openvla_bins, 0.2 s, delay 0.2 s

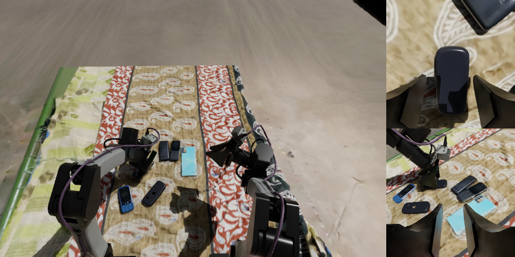R 69 86 785, -87 -40 28, 47 -53 70, 29. L -231 166 951, 25 21 94, 84 44 -32, 67. Camera 881, 1 -62 -79

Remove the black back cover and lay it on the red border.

128 128 128 128 128 128 85 127 128 128 128 128 128 200
